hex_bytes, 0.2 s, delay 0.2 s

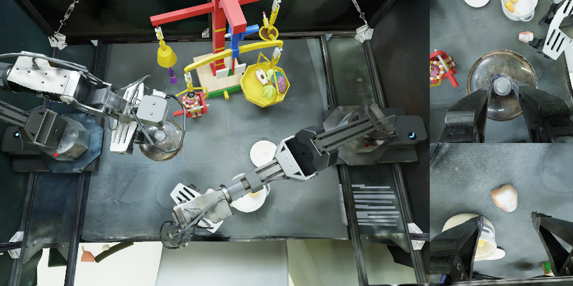R -30 764 56, 17 97 20, -76 0 65, 62. L -139 567 195, 47 88 -8, -16 0 -99, 25. Camera 828, 0 96 29, 100 0 0

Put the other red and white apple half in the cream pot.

7FD7FE89A800800800053800800800800800800FFF
